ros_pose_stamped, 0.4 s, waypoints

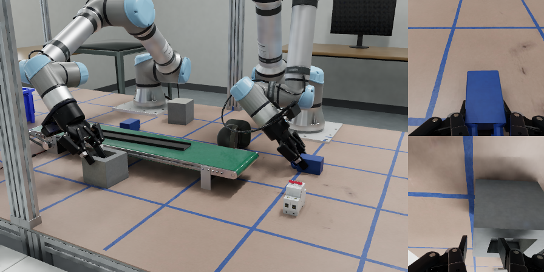R 768 1 79, 1 64 -77, -100 1 0, 44. L 394 486 24, -2 71 -70, 100 2 -1, 46. Camera 1584 780 505, -83 -45 -32, -48 88 0
right_pose: {position: {x: 0.7683, y: 0.0010, z: 0.0788}, orientation: {x: -0.661, y: 0.668, z: 0.240, w: 0.242}}
right_gripper: {position: 0.0444}
left_pose: {position: {x: 0.3939, y: 0.4859, z: 0.0241}, orientation: {x: -0.646, y: -0.659, z: -0.267, w: 0.278}}
left_gripper: {position: 0.0458}

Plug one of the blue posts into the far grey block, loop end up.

right_pose: {position: {x: 0.7586, y: -0.0202, z: 0.1004}, orientation: {x: -0.678, y: 0.657, z: 0.226, w: 0.242}}
right_gripper: {position: 0.0473}
left_pose: {position: {x: 0.4054, y: 0.4691, z: 0.0525}, orientation: {x: -0.654, y: -0.667, z: -0.248, w: 0.258}}
left_gripper: {position: 0.0052}
